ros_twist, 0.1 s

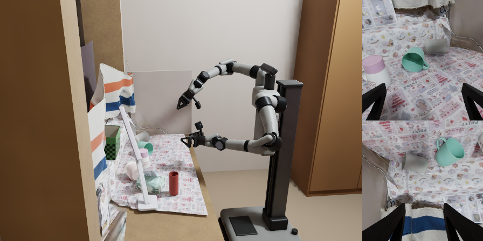R 557 -152 311, 58 -19 -79, 32 95 1, 44. L 537 48 178, 76 -65 -8, -65 -75 -5, 89. Base. Camera 778 1789 930, -11 -93 -34, -99 12 0

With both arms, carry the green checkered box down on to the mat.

right_twist: {linear: {x: 0.000, y: 0.000, z: 0.000}, angular: {x: 0.00, y: 0.00, z: 0.00}}
right_gripper: {position: 0.045}
left_twist: {linear: {x: 0.000, y: 0.000, z: 0.000}, angular: {x: 0.00, y: 0.00, z: 0.00}}
left_gripper: {position: 0.090}
cmd_vel: {linear: {x: 0.049, y: 0.003}, angular: {z: 0.03}}
